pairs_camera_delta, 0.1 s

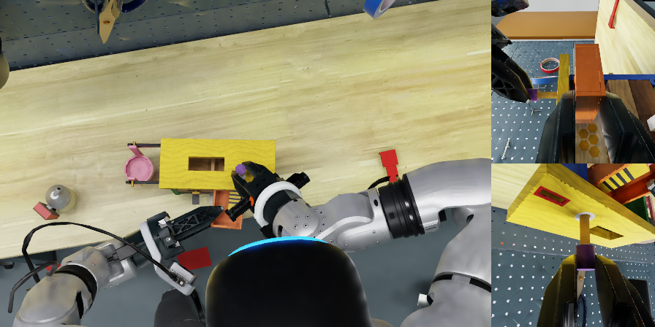R -5 11 880, -45 -41 79, -77 62 -12, 13. L -41 68 940, 90 -43 7, 0 16 99, 18. Camera 1029, 0 -17 -99

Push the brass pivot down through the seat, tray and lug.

R: position x=-1 y=+2 z=+10 rotation rx=+0.1 ry=+0.2 rz=-0.5 grip=-13 | L: grip=-18
